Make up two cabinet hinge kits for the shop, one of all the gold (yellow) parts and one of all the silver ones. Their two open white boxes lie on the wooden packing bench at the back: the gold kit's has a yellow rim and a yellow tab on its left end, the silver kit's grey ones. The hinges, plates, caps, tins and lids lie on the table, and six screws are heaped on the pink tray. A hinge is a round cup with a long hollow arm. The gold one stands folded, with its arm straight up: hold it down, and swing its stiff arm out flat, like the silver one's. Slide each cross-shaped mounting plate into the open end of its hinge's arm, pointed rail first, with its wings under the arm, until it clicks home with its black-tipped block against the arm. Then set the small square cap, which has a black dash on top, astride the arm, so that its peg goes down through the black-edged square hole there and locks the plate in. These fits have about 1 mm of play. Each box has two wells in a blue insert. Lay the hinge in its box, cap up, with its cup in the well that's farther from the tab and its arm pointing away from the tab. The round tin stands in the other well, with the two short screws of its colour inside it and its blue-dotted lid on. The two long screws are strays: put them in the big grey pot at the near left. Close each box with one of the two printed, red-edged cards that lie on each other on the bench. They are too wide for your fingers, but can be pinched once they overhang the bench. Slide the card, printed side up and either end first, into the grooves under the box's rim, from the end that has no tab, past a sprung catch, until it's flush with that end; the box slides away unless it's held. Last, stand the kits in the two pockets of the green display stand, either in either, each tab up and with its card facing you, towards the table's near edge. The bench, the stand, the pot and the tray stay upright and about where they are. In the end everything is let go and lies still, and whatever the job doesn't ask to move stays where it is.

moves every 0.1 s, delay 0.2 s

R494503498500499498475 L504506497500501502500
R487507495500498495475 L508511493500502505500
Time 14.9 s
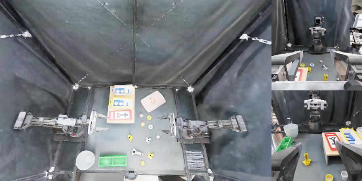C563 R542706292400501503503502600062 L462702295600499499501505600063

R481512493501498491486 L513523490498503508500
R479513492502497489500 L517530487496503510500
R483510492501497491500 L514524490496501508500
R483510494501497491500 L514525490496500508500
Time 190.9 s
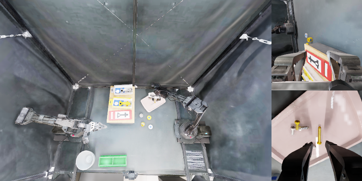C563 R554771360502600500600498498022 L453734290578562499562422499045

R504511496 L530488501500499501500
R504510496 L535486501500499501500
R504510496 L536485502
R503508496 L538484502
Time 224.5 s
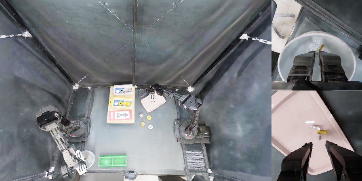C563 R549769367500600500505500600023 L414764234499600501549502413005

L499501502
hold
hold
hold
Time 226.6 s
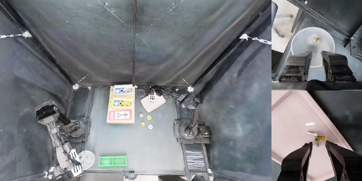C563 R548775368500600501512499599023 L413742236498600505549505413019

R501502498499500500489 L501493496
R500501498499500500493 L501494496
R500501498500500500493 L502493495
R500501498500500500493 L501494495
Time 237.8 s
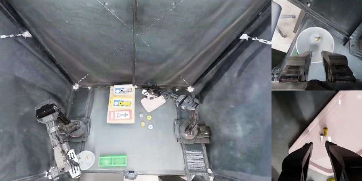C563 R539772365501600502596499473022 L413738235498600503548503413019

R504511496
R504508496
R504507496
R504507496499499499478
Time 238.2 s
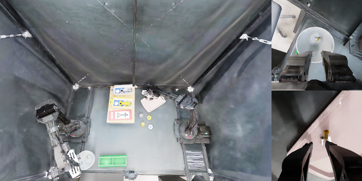C563 R539774365502600501596499473022 L413738235498600503548503413019

R504507495499499499478
R503506497499500499491
R502504498499500499495
R502504497499500499495
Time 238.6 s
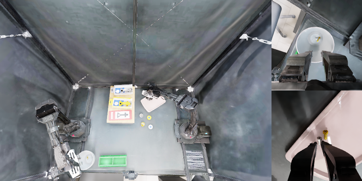C563 R540775365502600501596499474005 L413738235498600503548503413019

R502504498499500499495
R501497495500499500495
R499490493501498501495
R495483485503493502495
R490476480506488503495
R484474474508482504495
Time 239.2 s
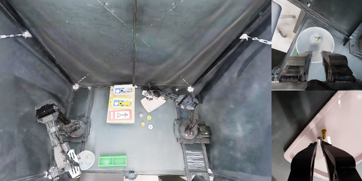C563 R540775364502600501597499474005 L413738235498600503548503413019

R482476472509479504495
R483481471509478503495
R483483471509478503495
R483486470508478503495
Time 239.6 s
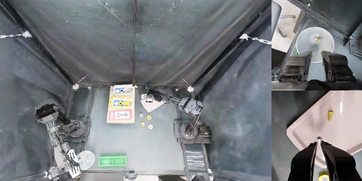C563 R537769355498600509600503495005 L413738235498600503548503413019

R483487470508478503495
R483489470507478502495
R483490470507478502495
R484491470507478502495
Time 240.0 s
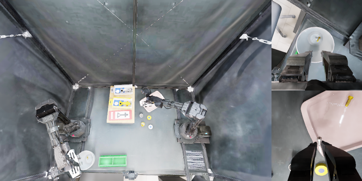C563 R532766345492598516598504521005 L413738235498600503548503413019

R483492470507478503495
R484494471506479502495
R486495475506482502495
R488496479505485502495
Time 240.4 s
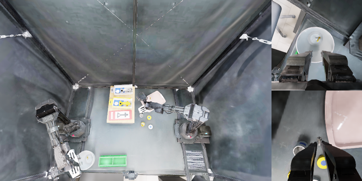C563 R527765335486597520588503547005 L413738235498600503548503413019

R492496487503490502495
R493497490502492501495
R493497491502493501495
R493498489502493501495
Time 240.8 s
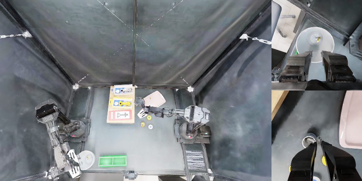C563 R525765329482596522580501560005 L413738235498600503548503413019

R493498489502492501495
R494499489502493501495
R495499493502495501495
R496500493501495500495
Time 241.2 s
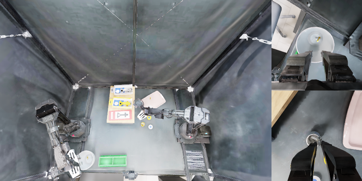C563 R523765326481596522575500566005 L413738235498600503548503413019

R495502493501495500495
R496501494501496500495
R497502495
R498501497
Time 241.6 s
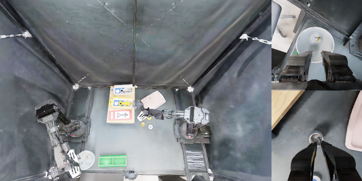C563 R522766325479595522572499570005 L413738235498600503548503413019

R498501498
R498500498
R498500498
R498500498
R498500498
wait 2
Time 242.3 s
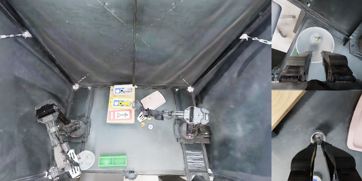C563 R522766324479595522571499571005 L413738235498600503548503413019

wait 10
R502503500
R502507500
R502509501
R504511500
R505508500
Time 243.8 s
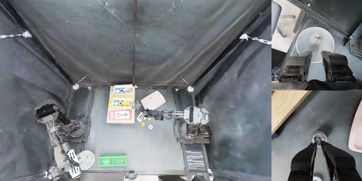C563 R521767324478595522570499572005 L413738235498600503548503412019

R506506500
R505504499500501499514
R505504499500501499506
R505504500
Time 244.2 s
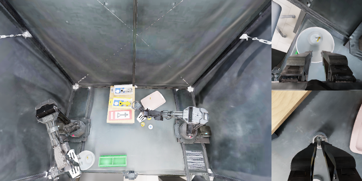C563 R521768324478595523570499572006 L413738235498600503548503412019

R504503500
R502502499
hold
hold
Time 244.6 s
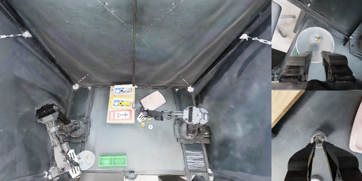C563 R522769324479595523570499571011 L413738235498600503548503412019

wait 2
R500494500500500501500
R500488500501500503500
R503483507501502504500
R505479513501504505500
R507483519502499501500
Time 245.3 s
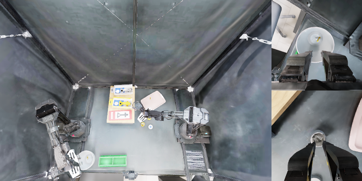C563 R522768323478595523570499571011 L413738235498600503548503412019

R509489523503493498500
R508493521504487495517
R506493519504484494517
R504493518504483494509
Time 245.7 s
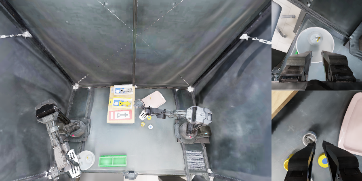C563 R525765329478594524566496575014 L413738235498600503548503412019

R503493519504482494500
R503494519503482494500
R504496519503483493500
R504497519502483493500
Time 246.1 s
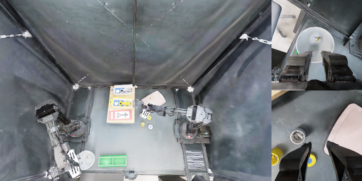C563 R529764334481595524545487588027 L413738235498600503548503412019

R503497518502482493500
R503498518501482494500
R503497518501482494500
R504497519501482494500
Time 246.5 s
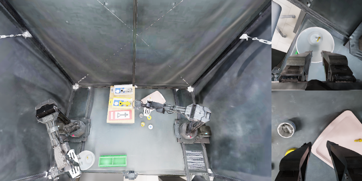C563 R531764339486597522520481596027 L413738235498600503548503412019

R504498519501482494500
R504498519500482495500
R504498518500482495500
R503498518499482495500
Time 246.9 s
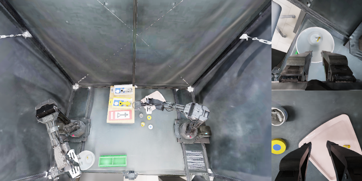C563 R534764345489598519493480598027 L413738235498600503548503412019

R504498518499482495500
R504498519499482495500
R504498518499482496500
R504498518498482496500
